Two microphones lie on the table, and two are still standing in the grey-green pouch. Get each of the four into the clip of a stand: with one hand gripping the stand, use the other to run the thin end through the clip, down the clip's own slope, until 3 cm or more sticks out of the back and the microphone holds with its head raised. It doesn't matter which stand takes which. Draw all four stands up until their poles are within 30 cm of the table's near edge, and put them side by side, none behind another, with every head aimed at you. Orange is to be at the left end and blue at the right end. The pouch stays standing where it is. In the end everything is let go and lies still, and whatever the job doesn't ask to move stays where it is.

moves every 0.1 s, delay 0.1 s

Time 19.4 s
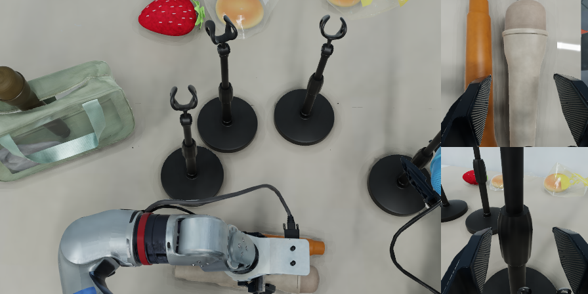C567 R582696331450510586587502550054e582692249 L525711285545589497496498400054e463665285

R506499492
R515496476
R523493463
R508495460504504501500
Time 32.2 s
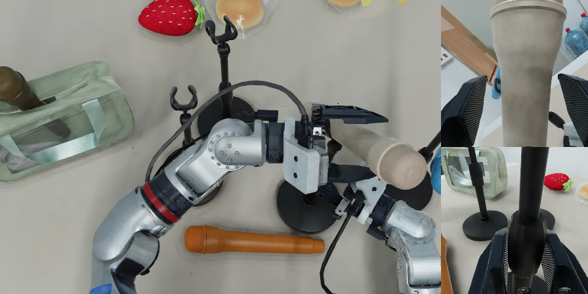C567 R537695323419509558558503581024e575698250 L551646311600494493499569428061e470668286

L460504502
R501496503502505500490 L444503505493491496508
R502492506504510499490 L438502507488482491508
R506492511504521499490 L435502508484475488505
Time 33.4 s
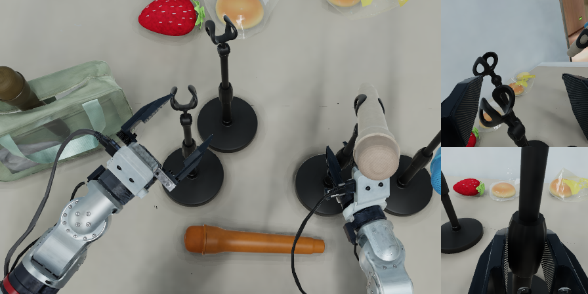C567 R550695332477509597597500523024e565706245 L489654326566483573575524438069e433674255

R497504500 L439515513485469490500
R496501500 L439517513485469490500
R495500499 L440519513485468491500
R495500499500499500531 L439522513485468491500e500502496
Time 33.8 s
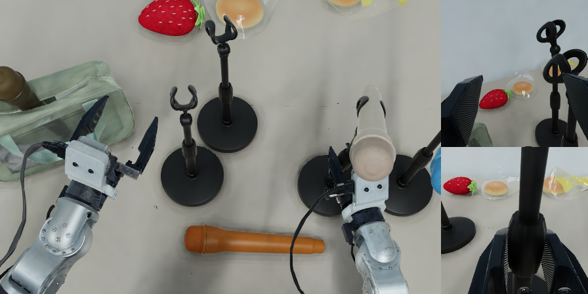C567 R551696333479509597598499521024e564706244 L469659331533492594594504467069e431672249

R495500499500499500531 L439525512484468492500e501504501
R496501494500499499526 L437529511483467492500
R499505489498499499507 L438528509483467492500
R505503471 L441529508483469492500
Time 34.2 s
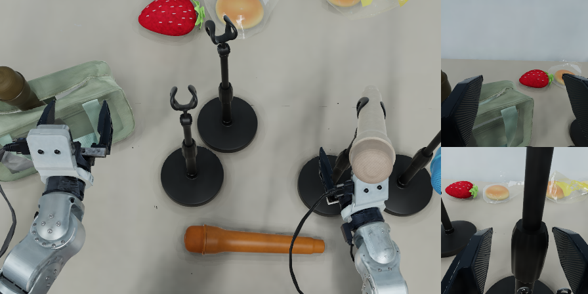C567 R550695331479507597598499522053e565706241 L450664337496506600599491505069e431672251

R511501457 L444531507483471492500
R488496453501488501500 L451529505484475494500
R461492459505476502500 L457526504486478495500
R437494479504470503500 L467522502488484497500
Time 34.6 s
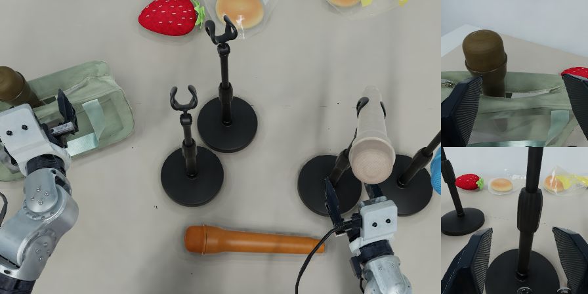C567 R548694317469506595595498531053e566707234 L434671340469523592592485535069e433672256

R426500495502469503500 L474518501491487498500
R421506509497471502500 L484513498493492500500e504505506
R423513513494474500500 L491509498496496501500
R426515513492477498500 L494504497498498502500
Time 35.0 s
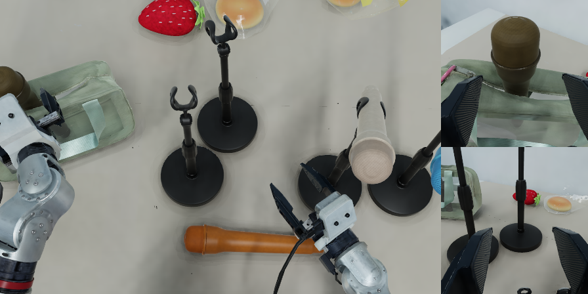C567 R522690320438499578578499562053e564706242 L429675341461531586588485545069e434673259

R431516512491479496500 L493500497499498502500
R442515510491483495500 L495503497
R452515508492487495500 L496504498
R471514504493492496500 L496502498
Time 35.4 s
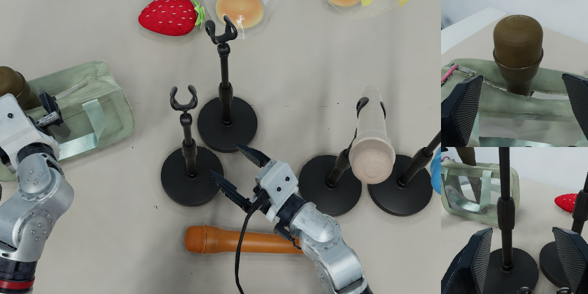C567 R501691326423505563563501578053e558703257 L429675341460531586588485546069e435674259

R484512501495495498500 L497501499
R494509499497498498500 L498501499
R496506499
R497502499
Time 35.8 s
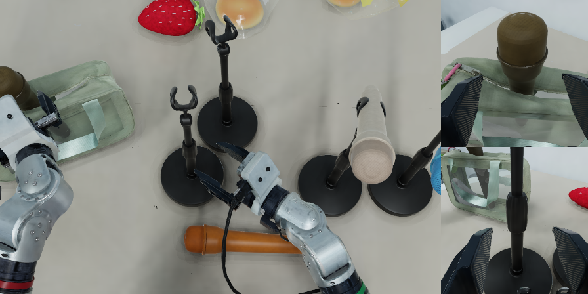C567 R498693326421509560560502580053e556702260 L428676341459531586587486547069e435674259

R497502499
R498502499
R498503499
R499502500
hold
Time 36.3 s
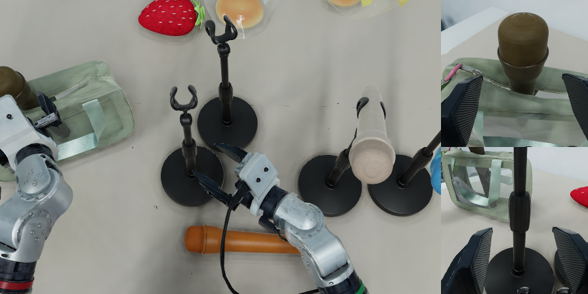C567 R497694326420509560560502580053e556702260 L428676341459531586587486547069e435674259

hold
hold
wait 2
R488501507 L494504512499501498500
R477503515 L488508524499501496500
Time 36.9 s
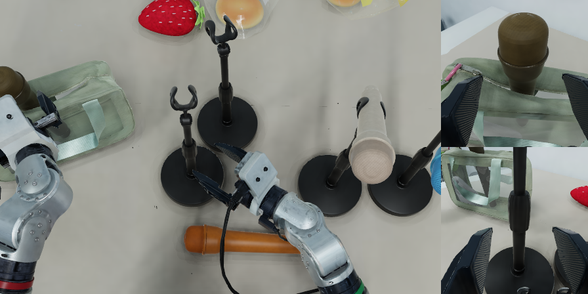C567 R496694327420510560560503580053e554701261 L427675342459531586587486547069e435673261

R471504519 L486512529498501496500
R473507520 L486517527497500498500
R483506514 L491514517
R491505509 L496509509
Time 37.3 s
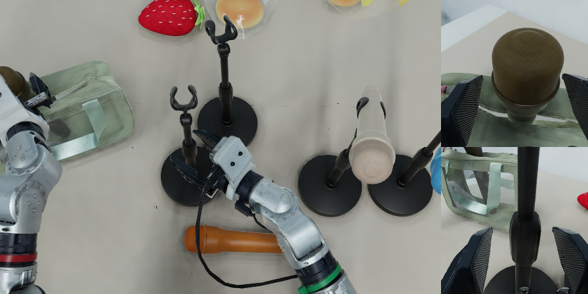C567 R486695333420510559560503580053e548698266 L422679351460534585586483548069e438672266

R497502503 L500503504
R498499501 L504500504
R499498500501500501460 L505499503501502500460
R499497500501500501460 L505499503501502500460
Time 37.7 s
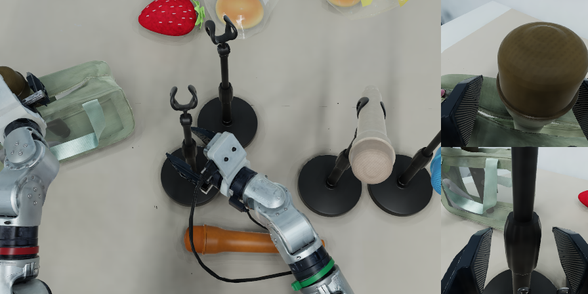C567 R486696334420511560560503580041e547698267 L422680351460535585587484547056e439672267

R499497500501499501460 L505499502501501500460
R500499500500500500477 L503500501500501500460
R500499500500500500477 L502499501500501500460
R500499500500500500477 L502499501500501500460
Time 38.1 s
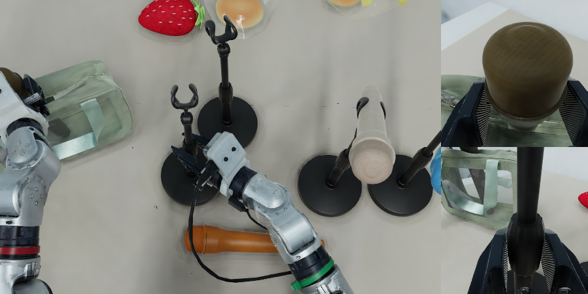C567 R486695334420510560560503580024e547697267 L422680352460534585587484547049e439672267

R502488500500501500490 L502480497504500502490
R504478500500503500490 L502460493508500505490
R522476501501515501490 L504444488512501506490
R537476502503526502490 L504442485513501506490
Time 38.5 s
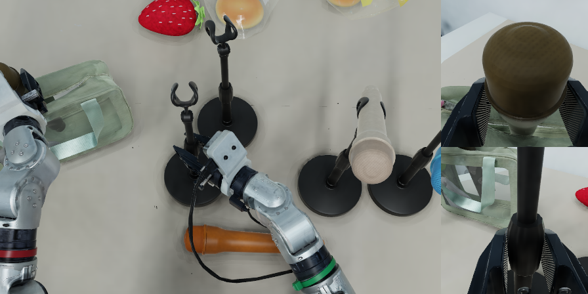C567 R489694335425514564565503576024e547699265 L423669350459526588588485545049e437670265

R546482501504533502490 L506445480512501505490
R548487501503535501490 L507446476512500505490
R547489501504535501490 L508448471512500505490
R546490500504535501490 L509450468512501505490
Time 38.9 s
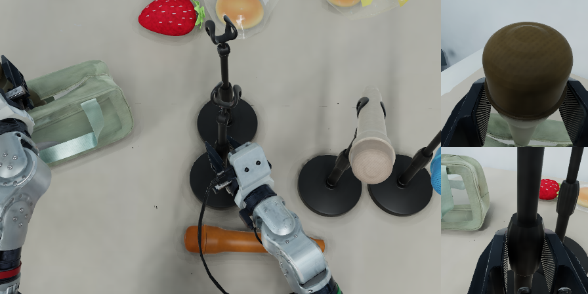C567 R505692334456514589590503544024e545704258 L425651342458511590589486543049e434666260

R540492499504531500490 L511452466513501505490
R532493498504527500490 L512451464513501505490e495498486
R521496498504519500490 L522457472516511508490e496508487
R512499498504512500490 L529464480516520511490
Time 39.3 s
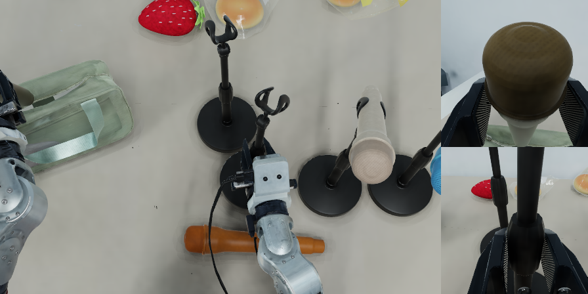C567 R518693334490514599599502510024e542706252 L429636331462495592592486537049e431665254

R504503499504506500490 L537472485516526513490
R499508499503502501490 L543471485517529512490
R496505498 L548477485515531512490
R495500498503499501490 L550479484513531511490
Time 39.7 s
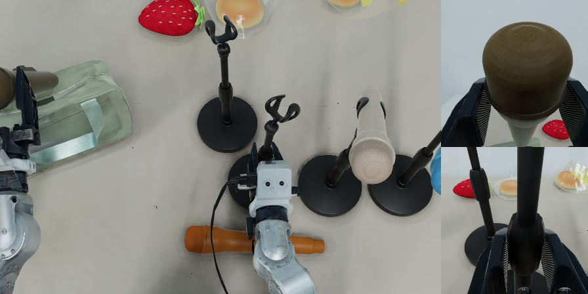C567 R521695333496511599600502504024e541707250 L444629326498475597600496501049e431670251

R495499498 L552482482511531511490
R495499498 L553486481509532510490
R496499498 L553490480508533509490
R496499498 L553491479507533509490
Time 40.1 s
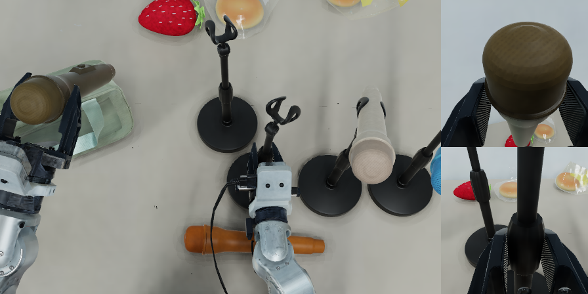C567 R520696333496511599600502504024e541707249 L463623319539465585592510462049e431671251

R496499499 L554492478507533508490
R497499499 L554495478506533509490
L553496477506532508490
L550498477505531508490
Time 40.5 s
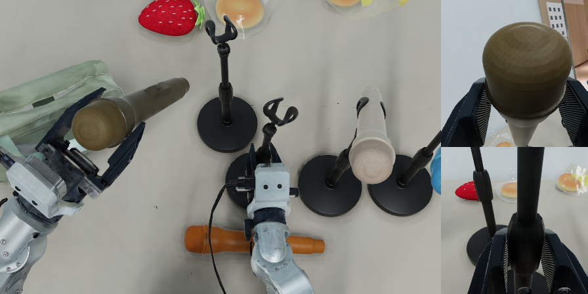C567 R520695333495510599600501505024e541707249 L484619308573463557567527431049e432670255

L542501481503526507490
L535502485501522506490
L522504493499514503490
L512503498498509501490
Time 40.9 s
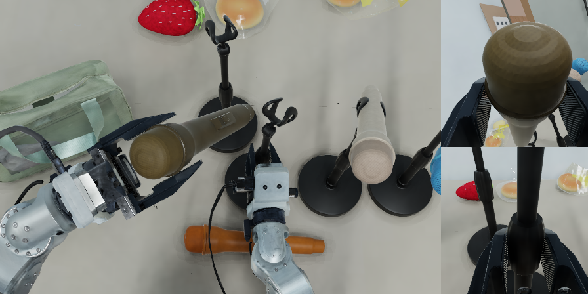C567 R519695333495510599600501505024e541707249 L497618300589468532543537418049e434667260

L503503502497504499490
L499500503498502499490
L497500503
L496500504
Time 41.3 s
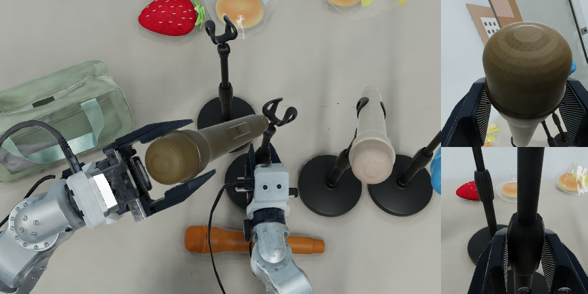C567 R519695333495510599600501505024e541707249 L499618299591469528539537416049e434666261

L496499504
L496499504498499498490
L497500503
L498500502
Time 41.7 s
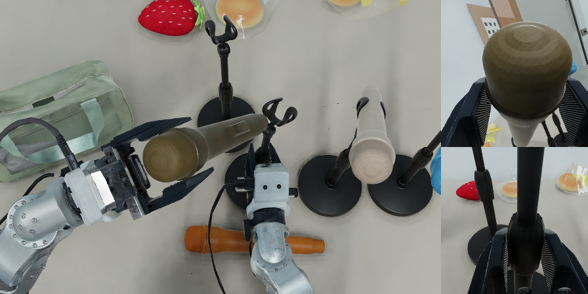C567 R519695333495510599600501505024e541707249 L498618300590469529540535415049e434666261

hold
hold
hold
hold
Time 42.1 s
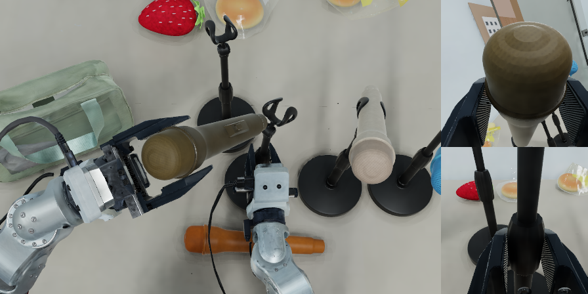C567 R519695333495510599600501505024e541707249 L498618300590468529540535415049e435667262

L503503502502500499490
L506506503503500498490
L509509505504499498490
L510511505503499500490
L510512507
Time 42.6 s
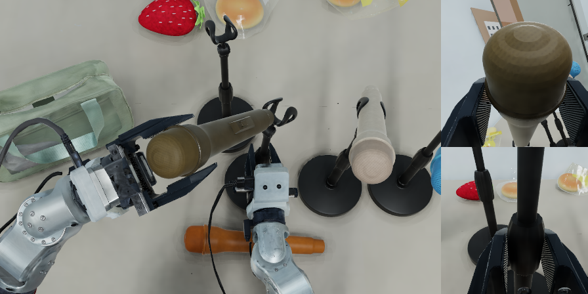C567 R519695333495510599600501505024e541707249 L500620302589464529542535416049e436669263

L511514509
L511515511
L512515511
L514519513
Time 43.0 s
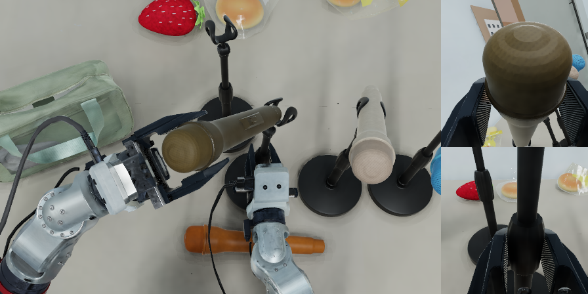C567 R519695333495510599600501505024e541707249 L503625305589464529541536416049e438673265

L517523517
L519527520
L521529521
L519526519
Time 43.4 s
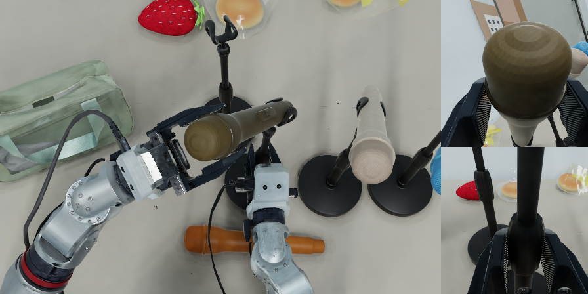C567 R519695333495510599600501505024e541707249 L509634312588464530542534416049e443678269

L517522516
L514517512
L512514510
R498501500 L510513508
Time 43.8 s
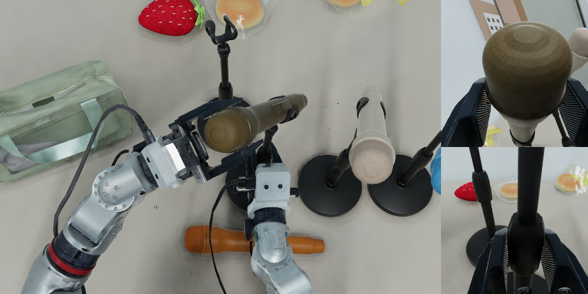C567 R520695333496510599600502503024e541707249 L513638316588461528542537417049e447681271

R497501500 L508512505499499503490
R497502499 L506512505498499504490
R496502499 L505511505498499504490
R496502499 L502507502497499504490
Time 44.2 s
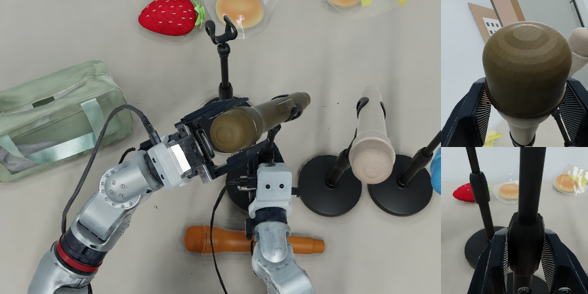C567 R521695333497509599600502503024e541707249 L514638316588460526542538417049e448682272

R496502499 L499503499497499504490
R496501499 L500503499497499503490
R497502499 L500503500498499502490
R498502500 L502504500
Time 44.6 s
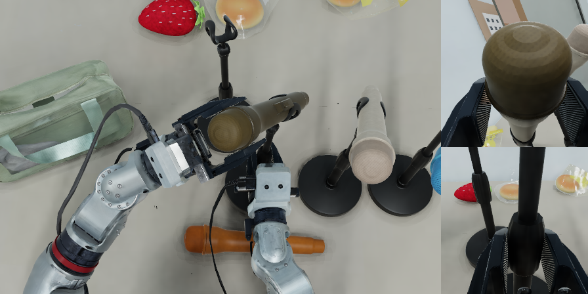C567 R520695333496509599600502504024e541707249 L513639316588463528542538417049e447681271

R498502500 L502504500
R498502500 L502504500
R498501500 L503504500
L503504500
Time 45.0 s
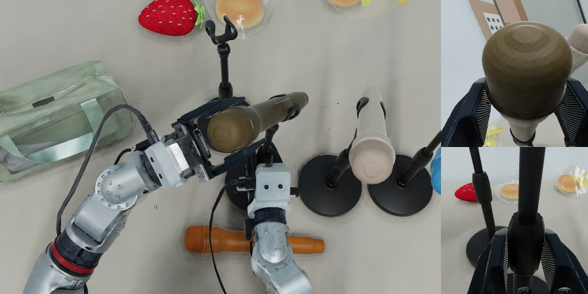C567 R520695333496509599600502504024e541707249 L513639316588463529543537418049e447681271

L502503500
L502503500
L502503500
L502503499
L502502500
L501502500
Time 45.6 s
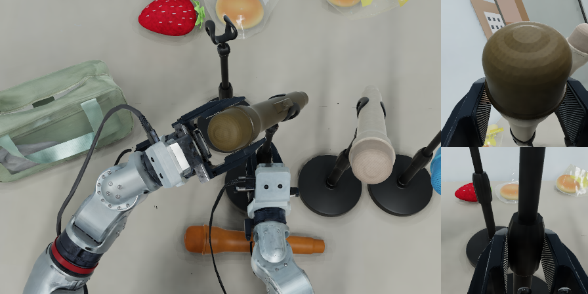C567 R520695333496509599600502504024e541707249 L513639317588463530543537418049e447681271

L501502500
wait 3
L501501500499500500524
L500501500499500500524
L500500499500500500520
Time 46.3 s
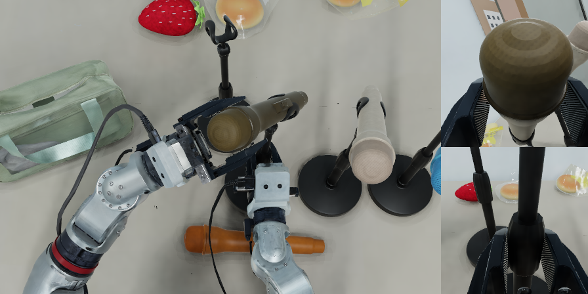C567 R518695333493510599600501507024e541707249 L515643317590469530541535415069e447681271

R508500501 L496486496505500496500
R508500501 L496488497504500497500
R507500501 L497491498503500498500
R506500501 L499495499
